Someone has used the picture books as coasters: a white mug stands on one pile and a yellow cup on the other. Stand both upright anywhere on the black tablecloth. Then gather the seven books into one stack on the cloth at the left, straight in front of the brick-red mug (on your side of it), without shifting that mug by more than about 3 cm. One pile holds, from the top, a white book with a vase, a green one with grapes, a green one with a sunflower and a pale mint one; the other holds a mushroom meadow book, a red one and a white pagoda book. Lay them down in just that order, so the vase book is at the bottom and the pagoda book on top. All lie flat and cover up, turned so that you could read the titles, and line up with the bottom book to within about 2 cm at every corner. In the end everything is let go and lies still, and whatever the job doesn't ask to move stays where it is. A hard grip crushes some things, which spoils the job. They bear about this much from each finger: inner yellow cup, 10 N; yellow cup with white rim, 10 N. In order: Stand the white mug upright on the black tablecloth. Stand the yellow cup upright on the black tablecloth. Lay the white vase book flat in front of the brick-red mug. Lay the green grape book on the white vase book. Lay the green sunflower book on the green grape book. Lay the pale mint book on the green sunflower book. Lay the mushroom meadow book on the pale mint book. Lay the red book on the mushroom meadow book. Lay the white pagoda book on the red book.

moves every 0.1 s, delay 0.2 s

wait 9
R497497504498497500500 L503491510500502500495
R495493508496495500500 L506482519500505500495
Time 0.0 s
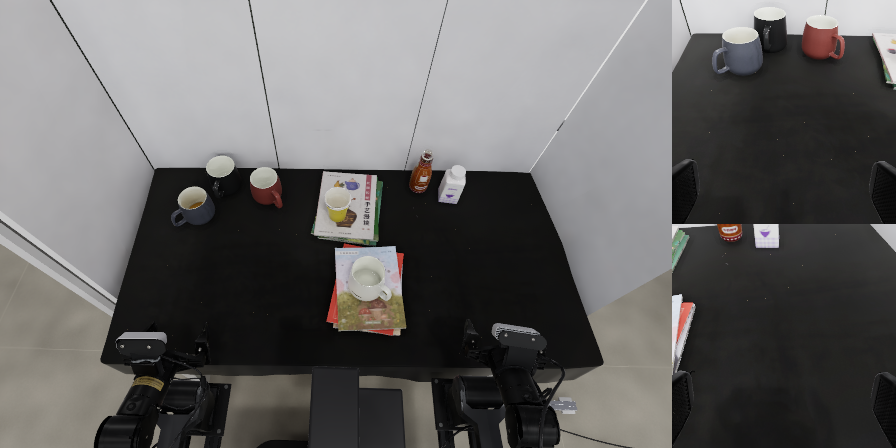C559 R584695309512554584599503485099 L427692309504547588600498497100

R492490512495493500500 L510474529501507500495
R490487514494492500500 L513468535503507500495
R489486516495491499500 L513468537504507500495
R489486518495490499500 L516471539504507499495
R488486519495490498500 L518473540504507498500
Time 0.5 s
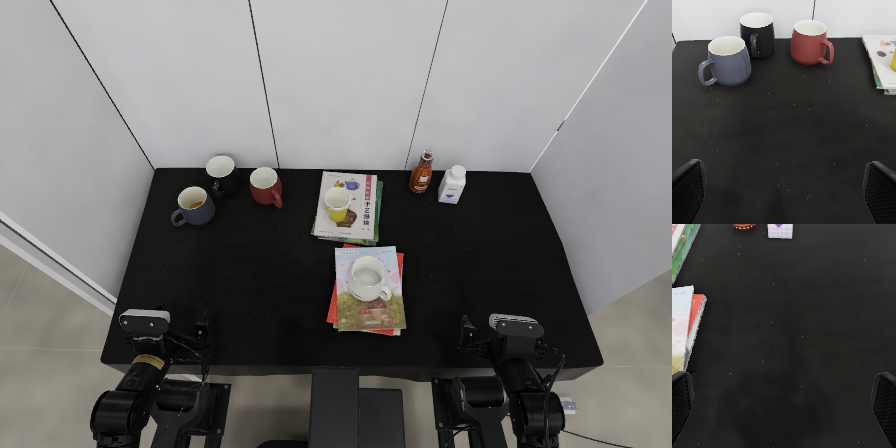C559 R582693312506560580600503491099 L429686318509550586600499491091

R488487519495491499500 L518475540503507499500
R488488520495491498500 L521477541503507499500
R485489521495491499500 L523480541503507499500
R485489521496491499500 L524482541503506498500
R484490522496491498500 L523485541504505498500
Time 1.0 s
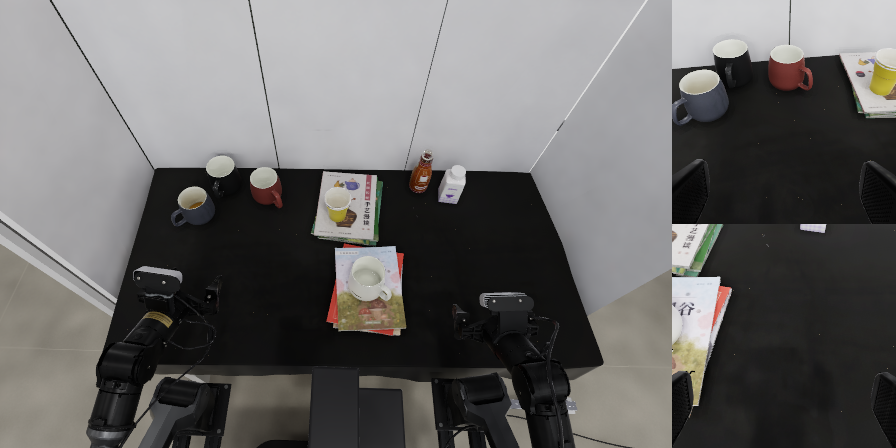C559 R577689319496567574600501504099 L436679333517549585598499481088

R482492522495490498500 L525487541504505498500
R481493522495490498500 L526489541503506498500
R482494522496491498500 L527491540503506498500
R481495523496492498500 L528493539503506499500
R480496523496491498500 L530495538503506498500
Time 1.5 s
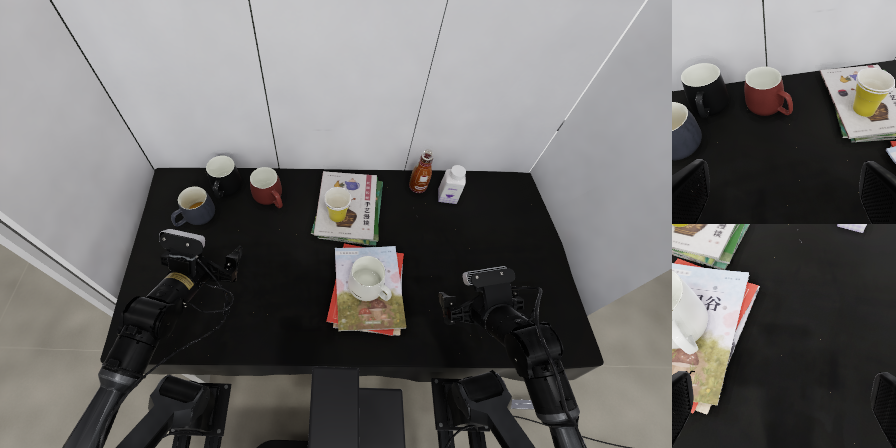C559 R570687326488574567599501517099 L445676349524549584596499473088

R478497523495491498500 L531498538503505498500
R477498522496491498500 L531500537503505498500
R475499522496491498500 L532502536503505498500
R473501521496491498500 L532505535503505498500
R473503521496491498500 L532505534504505498500
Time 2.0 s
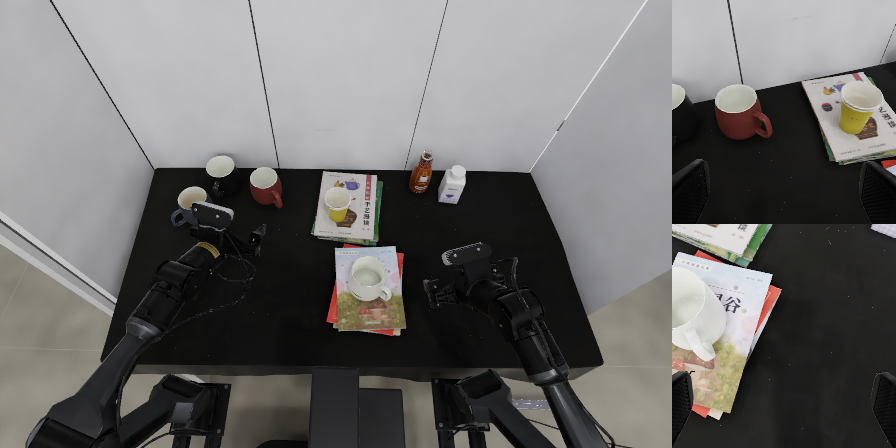C559 R562687334483579559596500528099 L456679364531550581594499465088

R473503520496491499500 L532506533504505498500
R473505519496491498500 L533509531503505498500
R471505518496491498500 L534511530503504498500
R471506517496491498500 L534512529503504498500
R471508516496492498500 L534514527503504497500
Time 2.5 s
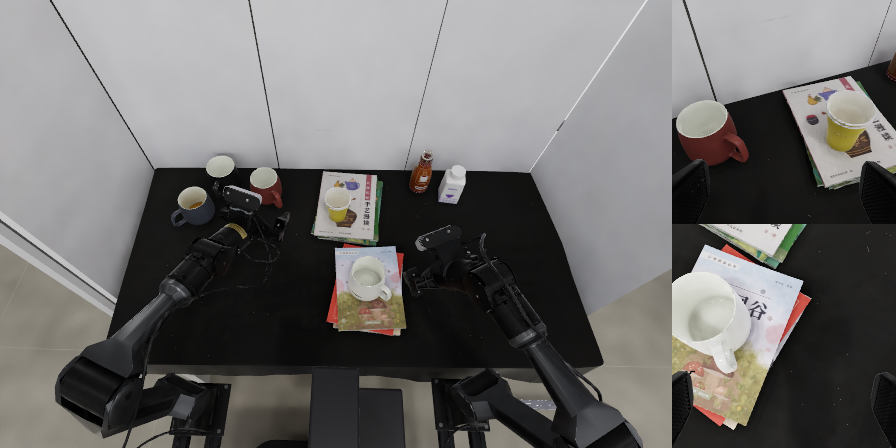C559 R552690340479584550592500539099 L467686376536550579591499459088

R471510515496492498500 L533516526503504497500
R471509514497492498500 L533517525503504497500
R471510513497492498500 L533518523503504497500
R471511512497491498500 L533519521503504497500
R472510511497492498500 L531518519503504497500
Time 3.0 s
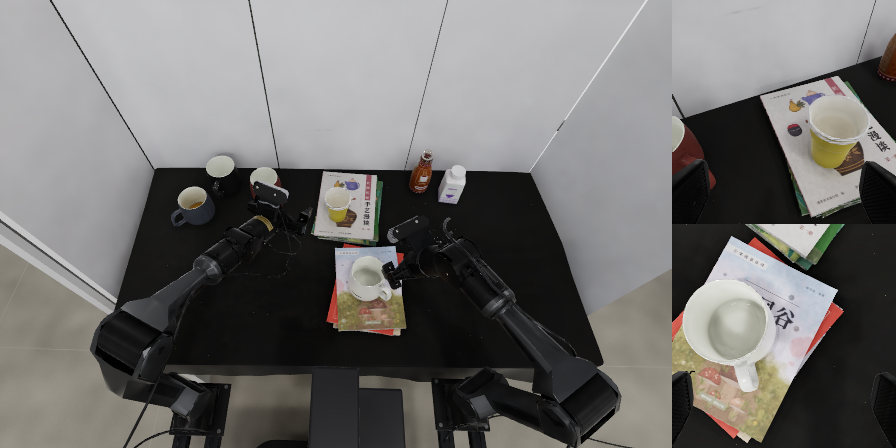C559 R541695346479589540588500548099 L480696386540549577589499454088

R479507509498494499500 L523511515503503498500
R482506507499495499500 L520508512503502498500
R484505506499495500500 L518507510503502497500
R484505506500496500500 L518507509503502498500
R486505505500496500500 L516506508502501497500
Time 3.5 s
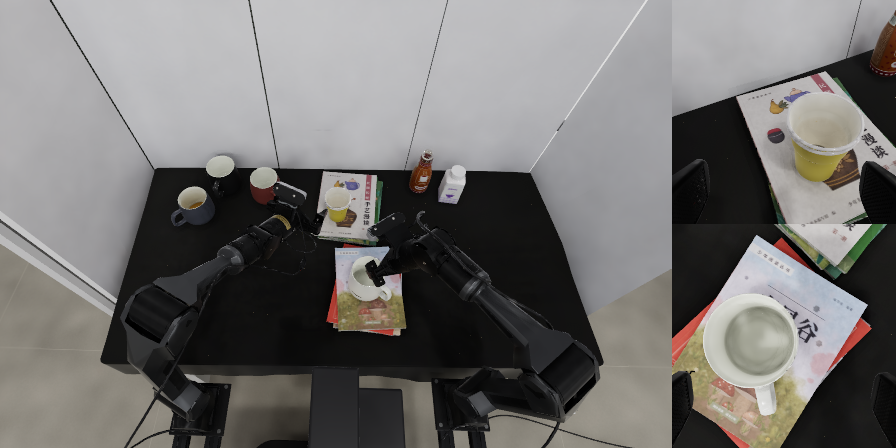C559 R533699348478592534584500555099 L488705392544549575587499450088

R488504505500497500500 L513503507503501498500
R490502505 L511501507503501498500
R490502504500497500500 L510500507503501498500
R490502504500497500500 L510499506502501497500
R490502504 L511499506502501497500
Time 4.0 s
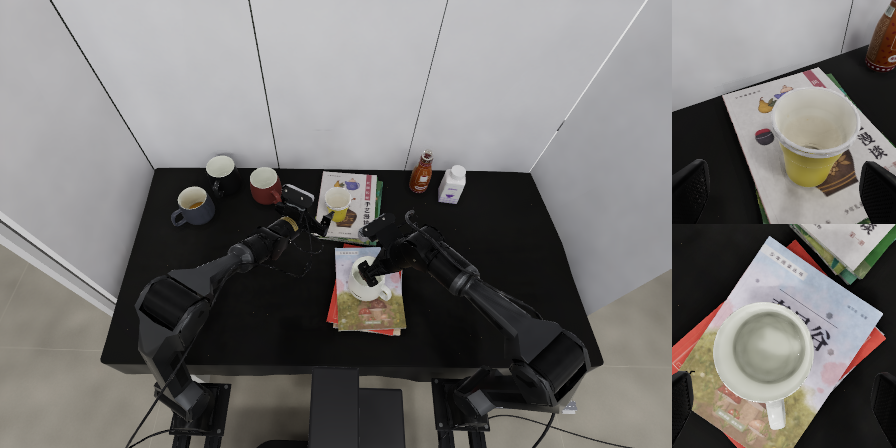C559 R529702349478592531582500557099 L492710394545549575586499448088

R491501504501497500500 L511499505502501497500
R493500504 L509497504502500498500
R495499503 L507496503
R495499503 L505494503502500498500
R496499503 L504494504502500498500
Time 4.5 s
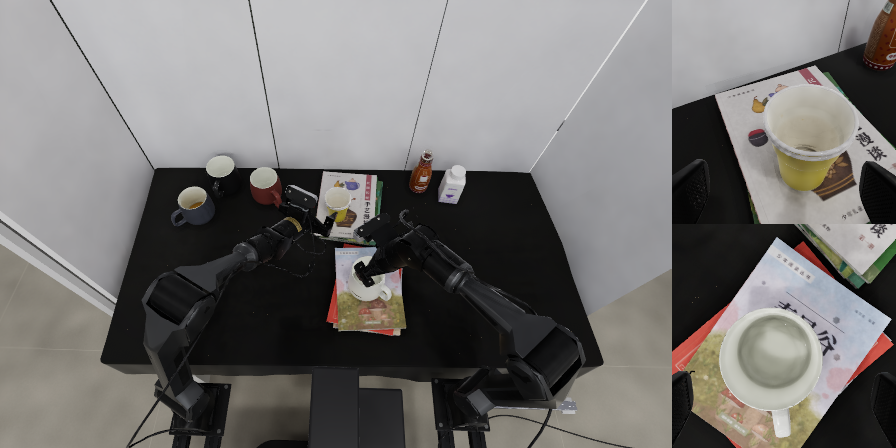C559 R527703349478593530581500559099 L494712395546548574585499448088

R496499503 L504494504502500498500
R497499503 L504494504502500498500
R498499502 L503495503
L502497501
L502498500
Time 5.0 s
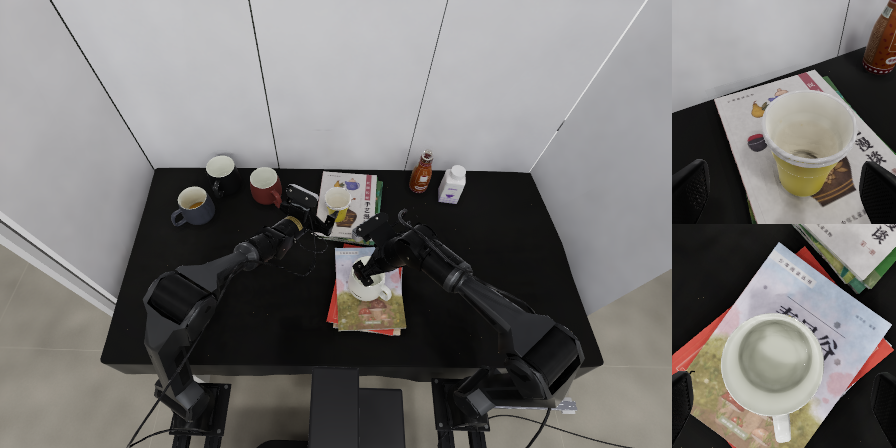C559 R526703350477592531580500560099 L495712395546547575585499448088

hold
hold
hold
hold
hold
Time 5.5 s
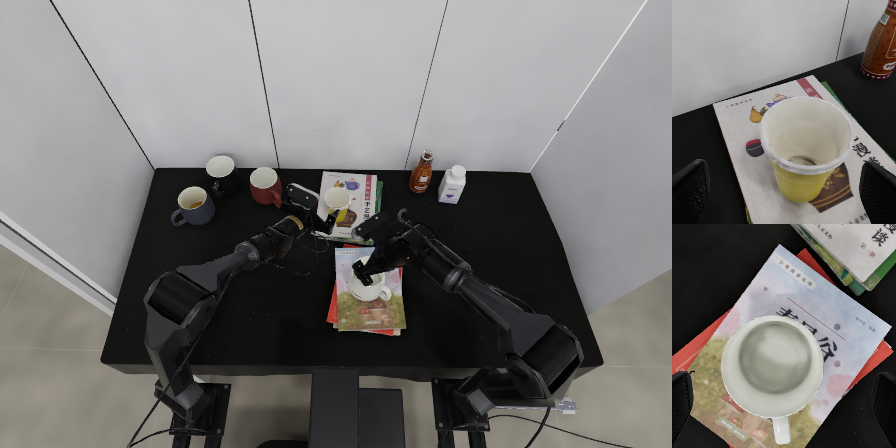C559 R526702350477592531580500560099 L496711396547546575585499448088

R500513496 L504515501502501499495
R500526493499499499500 L509528502504501498495
R499536494 L514537506504502497495
R498536497 L515538507503502498500
R498528499 L511527506
R498523502 L510515510
R499520503 L510507513502500499500
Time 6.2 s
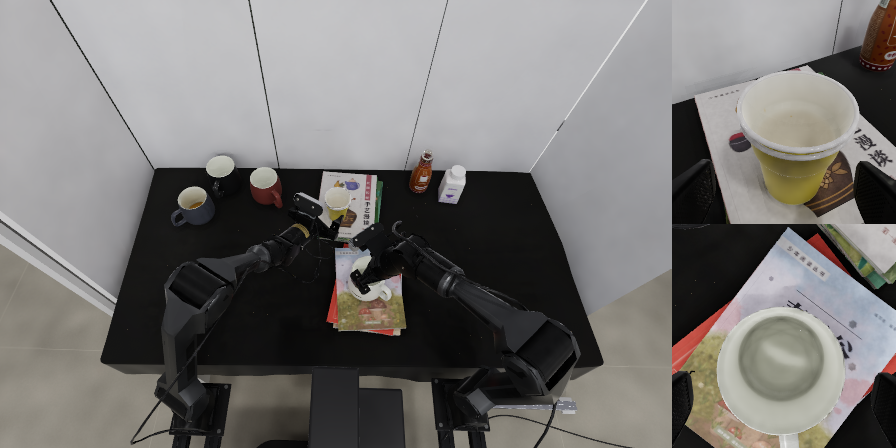C559 R525712349477593530579500562099 L500722398549542576584499446081

R499519504 L510505514
R500517503 L508505512
R501514502 L506505510
R502512501 L504504508
R502510501 L504504506
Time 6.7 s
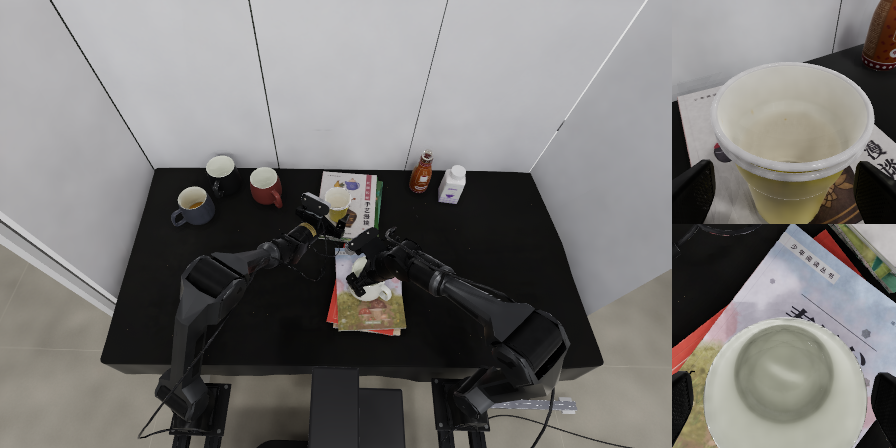C559 R523719350476592530579500562099 L504726403550540577584499445081

R503510500 L503505506
R503509500 L503505506
R503509500 L502506505
R504507500 L501506503
R504506499 L500505501
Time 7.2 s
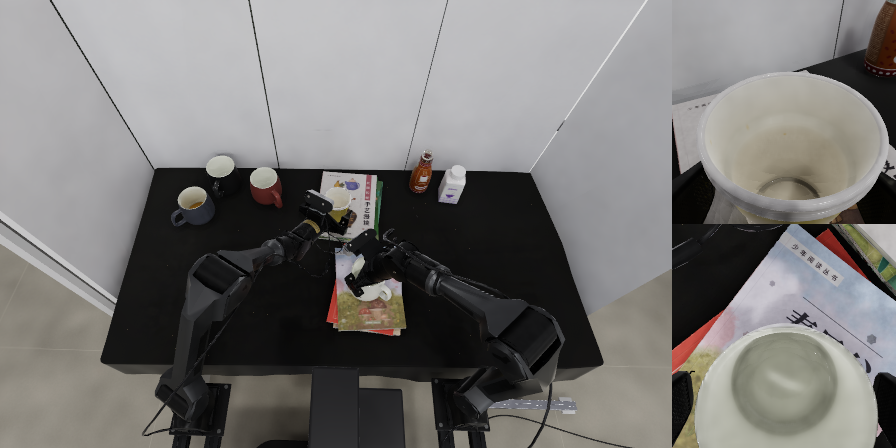C559 R522721351476592530579500562099 L506727406551538577584499445081

R504505498500501499460 L499504500499500500495
R504504498499501499460 L498504499499500501495
R504504498499501499460 L498503499499500501495
R505504498499501499460 L498502499499499500495
R504504498499501499460 L498502499499500500495
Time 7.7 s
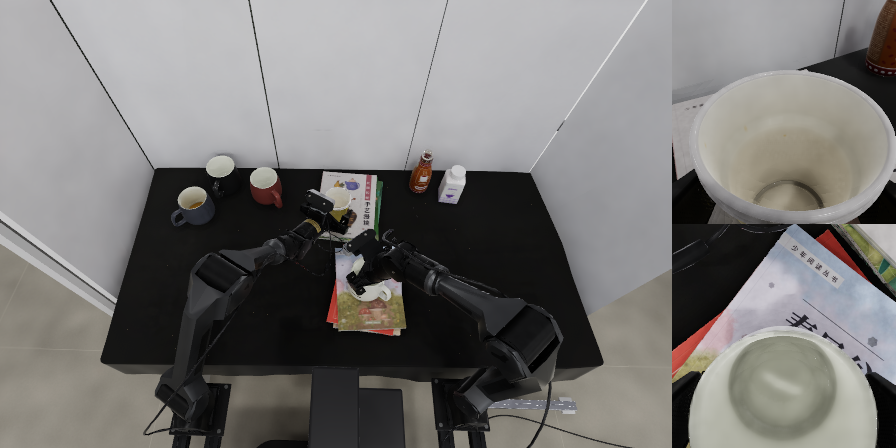C559 R522722352476592530579500562086 L507728406551539577584499445076

R503504497 L498502499499500500495
R503504497 L499502499499500501495
R503503498 L498502499499499501495
R503503498 L498502499499500501495
R503503498 L499501499499500500495
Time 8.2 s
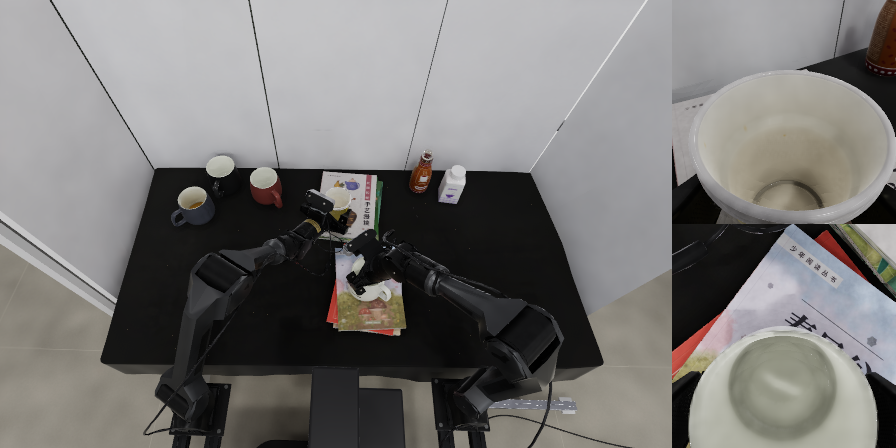C559 R522722352476592531579500561086 L507728406551539577584499445067

R502503498 L499500500500500500495
R502503498 L500499500500500500495
R503503498 L500499500500500500495
R502503498 L500499500500500500495
R502503498
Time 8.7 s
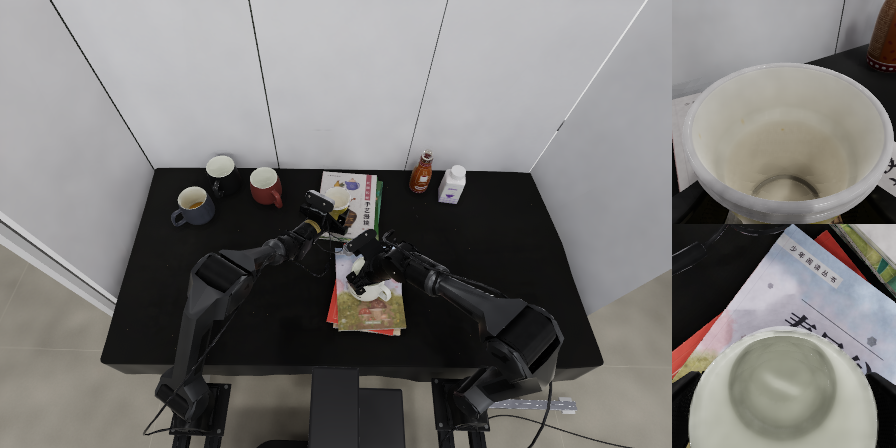C559 R522722352476592531579500561086 L506729406550540577584499446058

R502503498
R502503498
R502503498
R502503498
R502503498
R502503498
R502503498
R502503498
R502503498
R502503498
R502503498
R506494499500501500490 L493489495500499500495
R510486501500503500490 L487479490500499500509
R519483502500505500490 L475478486500497500500
R524479505501508500490 L467482484500496500500
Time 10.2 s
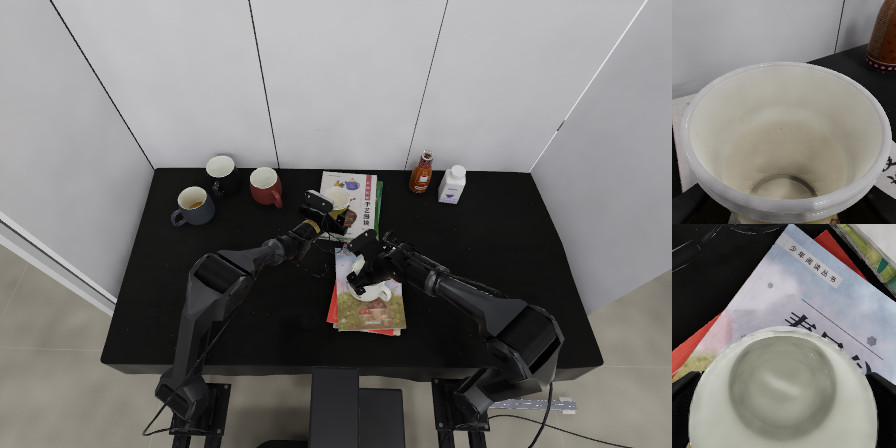C559 R523722351476592531579500561086 L506727405550540577584499446056

R526477507502509501490 L461489484500495500500
R515477509504507503490 L472493491501496499500
R514477511505507504490 L472493493502495499500
R517477511505508504490 L467493493502495499500
R523477511505509503490 L460493491502493499500
